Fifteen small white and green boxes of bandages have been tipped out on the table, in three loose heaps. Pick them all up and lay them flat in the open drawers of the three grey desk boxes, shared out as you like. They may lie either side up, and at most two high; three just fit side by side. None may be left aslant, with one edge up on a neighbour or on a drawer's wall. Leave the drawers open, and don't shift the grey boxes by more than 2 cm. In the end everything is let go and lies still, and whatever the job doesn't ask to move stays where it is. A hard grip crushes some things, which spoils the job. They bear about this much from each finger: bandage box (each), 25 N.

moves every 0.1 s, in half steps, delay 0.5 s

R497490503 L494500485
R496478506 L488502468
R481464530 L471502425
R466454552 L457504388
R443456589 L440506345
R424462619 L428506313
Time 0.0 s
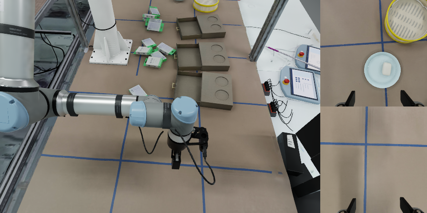C555 R512700329496600495496495400087 L543687749502600504486504401087

R408474643502502499500 L418506291498498501500
R399484658 L414506280
R395492667503502497500 L410506273
R392496670 L410506271
R391498673505502496500 L409508269498496501500
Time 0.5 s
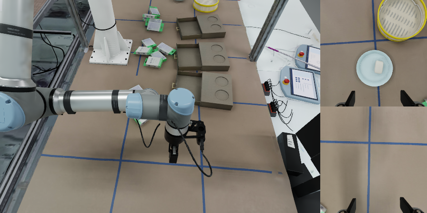C555 R509695333496600495496495400087 L539687739502600504486504401087

R391500673 L409508269
R391500673 L408508267
R391500673503502497500 L408506267
R389500674 L410506267498496501500
R389500674503502497500 L410506267
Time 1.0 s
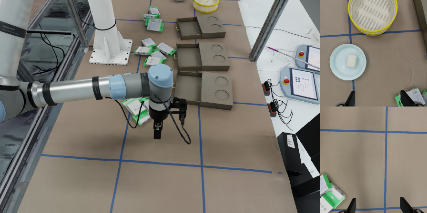C555 R495693355496600496495496400087 L527688707502600503487503401087

R389500674 L408506267
R392500675505502498500 L408506267498496501500
R391500673505502498500 L408506267
R393500672505502498500 L408506267496496502500
R401500657 L408506267
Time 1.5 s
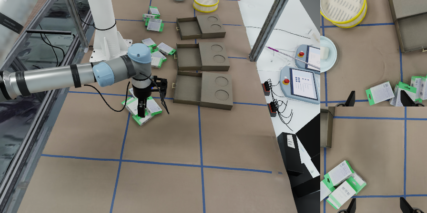C555 R479693381498600497494497400087 L514690673501600503488503401087

R410500643 L408506267
R428498615 L408506267
R445498588 L408506267498496501500
R464498557 L406506268
R478498534 L407506270
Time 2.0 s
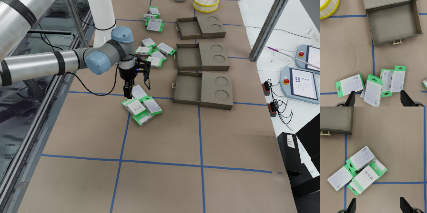C555 R463694407499600498494498400087 L501691638501600502490502401087

R488500516 L408506267
R494500507 L408506267498498501500
R497500503 L414506280
L417504294
L433504333
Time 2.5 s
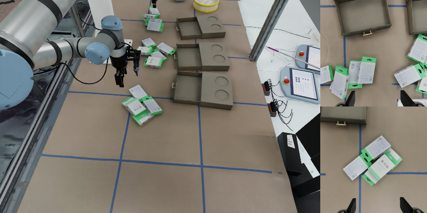C555 R451694426500600500493500400087 L486693599500600501492501400087

L445502367
L466500412
L478500446
L490500472
L494500485
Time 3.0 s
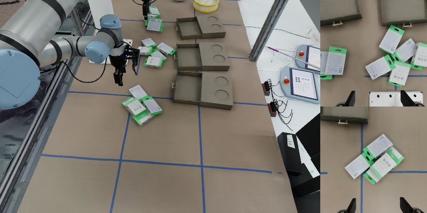C555 R450694428500600500493500400087 L473694566500600500493500400087

L497500493
L498500496
hold
hold
hold
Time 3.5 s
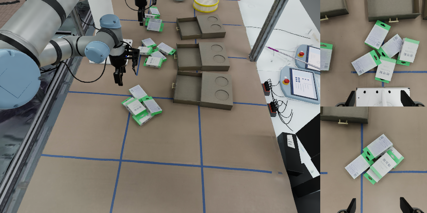C555 R450694428500600500493500400087 L468694553500600500493500400087

hold
R512508497 L508506494
R524518494500504500500 L516510486
R550538489495520504500 L537524466501502497500
R574556485491534509500 L556536449502504495500
R596572479484558514500 L575556423505512491500
R612582477479574516500 L590572401509516490500
R623588476473588518500 L591588383510522487500
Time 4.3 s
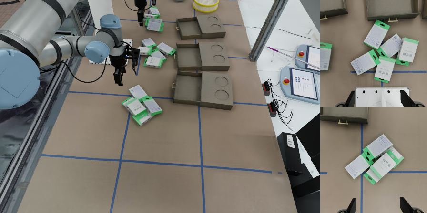C555 R450694427500600500493500400087 L467694552500600500493500400087

R629590476471596517500 L589598369511524486500
R633590474465598515500 L571606359513524485500
R633590474462600513500 L553612354513526485500
R629588476463590510500 L531606364512522488500
R625586475464582507500 L511600372510518489500
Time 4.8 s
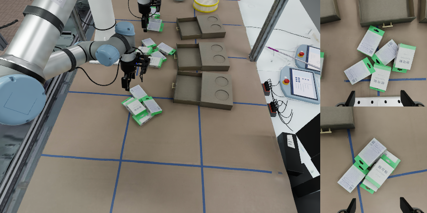C555 R459702425496600496477495403087 L474700545502600502490502401087

R605572480474560505500 L499580400508512492500
R587560483482540504500 L494562422505508496500
R559540489490524502500 L493540449503506497500
R537524495494512501500 L495524469
R521514497498506501500 L496512482
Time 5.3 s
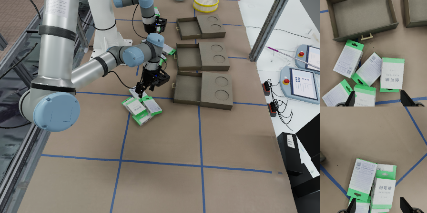C555 R480717420481597483432474431087 L485717523510599508478511403087

R511506500 L499504492
R507504501 L500502496
R504502500
hold
hold
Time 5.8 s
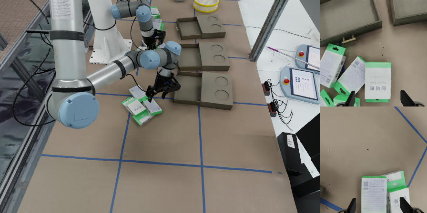C555 R492725418475594478420467450087 L485726512514599511474514405087

hold
hold
hold
R497510499 L502510504
R494522496 L502522505
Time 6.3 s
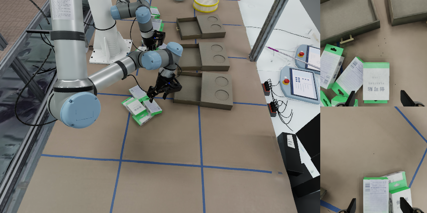C555 R493726417474594479419467451087 L485726511514598511473514405087

R487548490497500499500 L507550510
R479572483 L512576517
R479580481 L512586517
R478580479 L512586517
R481566482 L511572515
R483554486 L510558513
R487536490500500500478 L507540510501500502484
R490522493500500500478 L506526508500500500484
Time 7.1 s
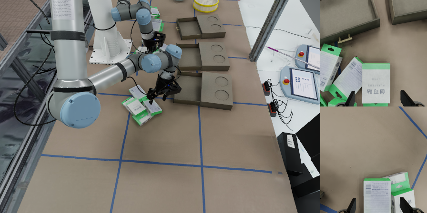C555 R492731417475594478419467451087 L485731511514599510473514405087

R494514496500500500478 L505516507500500500484
R497508497 L504510505
R497506497500500500485 L504508505
R497504497 L504506505
R497490499 L502494505
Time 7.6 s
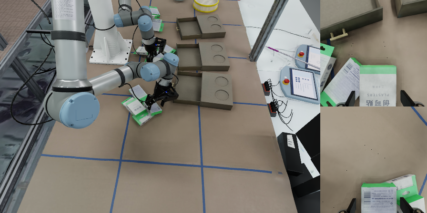C555 R490740415475594478419467451087 L486740513514599510473513405087

R500474500 L502480505
R507440506 L502448505
R514408511 L502418504
R543392527506488499500 L520406500
R570386544512476497500 L539404500499498503500
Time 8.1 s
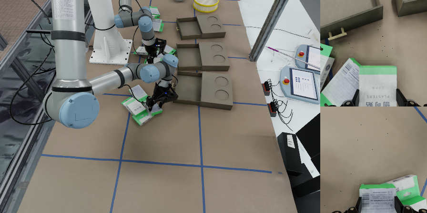C555 R489741414475594478419468451066 L487741513514599510473513405072

R607406564522452495500 L587424499495490504500
R637426577532434493500 L627442496491482509500
R660452589536418488500 L666466499488474512500
R673472594538408487500 L692486498485468515500
R681492597537404484500 L707502498483462516500
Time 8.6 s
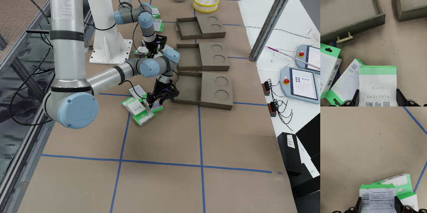C555 R491732415475594478420468450066 L488734514514598511473514405072

R683506598536400482500 L714510499484460518500
R675524593530410480500 L705514499486464517500
R666536588525420482500 L693514500487468515500
R635538574518442486500 L656510501490476511500
R607536558510462489500 L623506500492484508500
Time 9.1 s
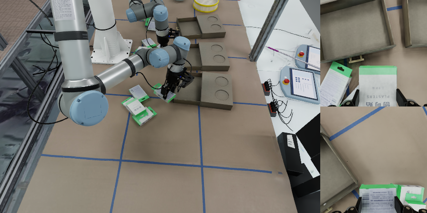C555 R511723427485598487441481421066 L507728515508599508482509402072

R572526538506478493500 L580500497495490504500
R544516524503488497500 L549496496
R525506513501494497500 L525494493
R514500507 L512494493
R508498503 L506494493
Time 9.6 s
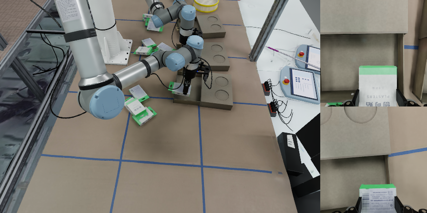C555 R536727440497600498480497402066 L536731515499600502499502400072

R505496502 L501494493
R503496501 L498494496
R503496501 L497496497
hold
hold
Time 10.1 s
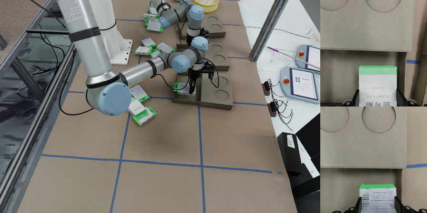C555 R542730444500600500487500401066 L544731516498600500502500400072

hold
hold
L499504503
L500506504
L500506504
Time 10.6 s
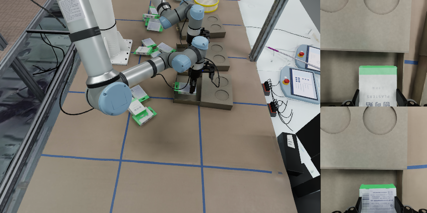C555 R543730444500600500487500401066 L545730515498600500502500400072

L499506503
L499504503
hold
hold
hold
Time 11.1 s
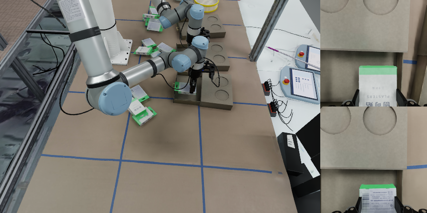C555 R543730444500600500487500401066 L545730514498600500502500400072

hold
hold
R509508496 L509504496
R518514492 L519510494
R526538489 L525532491499500498500
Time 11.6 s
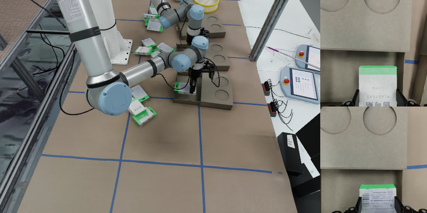C555 R543729444500600500487500401066 L544731515498600500502500400072

R531556491 L527548488498502496500
R525568493 L524558489
R518572496 L518564492
R509564500 L509556491
R505554502 L503546492
R503536501 L502530495
R501522502 L499516494
R501512502500500500513 L499506494499498498507
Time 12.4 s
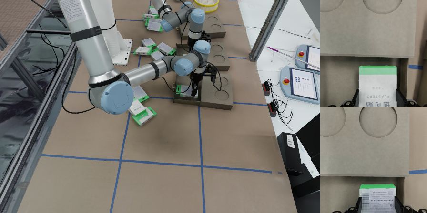C555 R546735442500600500487500401066 L547737515499600500502500400072

R502506504500500500513 L499502494499498498507
R502490504500500500513 L498490496499498498507
R502474504500500500513 L498478496500500500507
R494438501500502500516 L499450498
R488406499500502500508 L498430501
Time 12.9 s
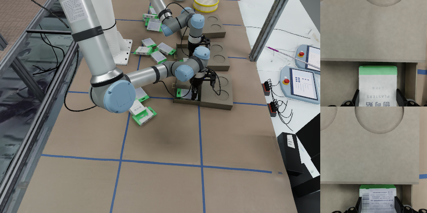C555 R547743442500600500487500401066 L548744514499600500501500400072

R446392482500512500509 L484416518499506503508
R405390468500522500509 L468410536500512504508
R354412453499538498505 L434420564498530510508
R319432442497552499500 L405432588498544514508
R293456437497562499500 L381450607497556517500
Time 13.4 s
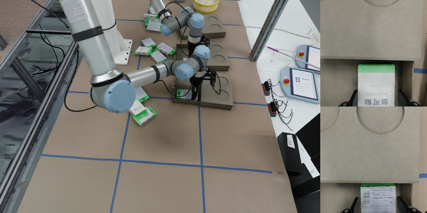C555 R547740443500600500487500401079 L548742514500600500502500400078

R278474434497566499500 L367464620496564519500
R271484433499570498500 L356478625492570521500
R269490432499570498500 L349486628490572522500
R269492432499572498500 L359490621491562519500
R269492432499572498500 L368492613492552517500
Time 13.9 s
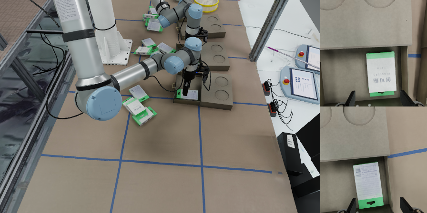C555 R535727439500600499476500403087 L542731518497600499494499400087

R280492433499562498500 L395494590494536511500
R291492437499552498500 L418496571495524509500
R329492449499536498500 L446496546497514503500
R364492460499524498500 L466496528499508503500
R412492473500514500500 L482496514
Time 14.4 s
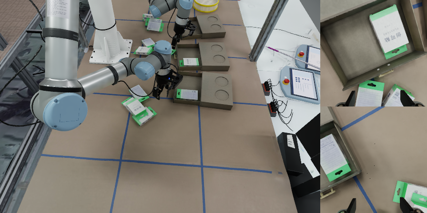C555 R497725427500600498441499420087 L520727538485599499459493409087

R447494484500506500500 L492498508
R473496492 L495498504
R488498497
R495498498
hold
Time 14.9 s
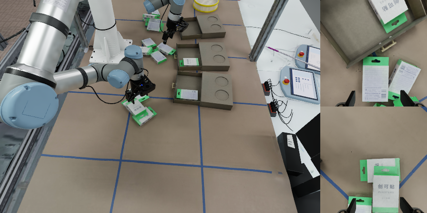C555 R468724419501600497423499437087 L508727547481598499448489416087

hold
hold
hold
hold
R500512500 L500512500
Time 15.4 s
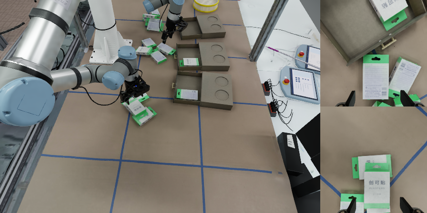C555 R463724417501600497421499438087 L508727548481598499447489416087

R500524500 L497524499
R499552498503502501500 L493552499
R499578498 L487576501
R499584498 L486584502
R500586500 L486584502
R500570500 L487570501
R500556500 L489556500
R500538500502500499484 L494538501500500500478
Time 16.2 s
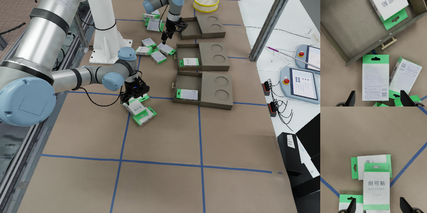C555 R463726417500600498421499438087 L507729548481598499447489416087

R501524502500500500484 L496524500500500500479
R501514502500500500484 L498514501500500500478
R501508502 L500510500
R501506502500502500490 L501506502500500500492
R500506500 L501506502
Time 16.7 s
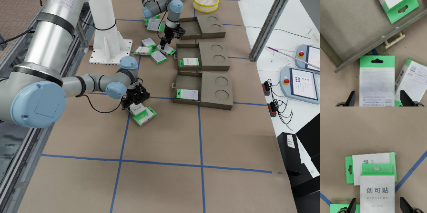C555 R463737417500600499421499439087 L505739548481598499447489416087

R500490500 L497494503
R500474500 L495482502
R510448507500498500500 L488454503
R521424513 L481428502
R561424543500488500500 L480398500500498500500
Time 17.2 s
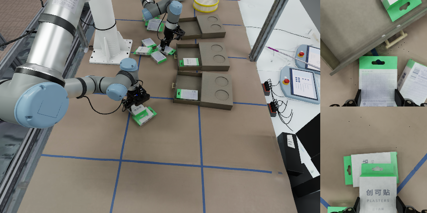C555 R463739417500600499421499439072 L505742548481598499447489416066

R599432570500478500500 L483380501500494500500
R636452599500462500500 L513384494502482495500
R665468620502448499500 L543394490505470491500
R680482630502438499500 L591422479509454485500
R689494635500432500500 L630446469509440481500
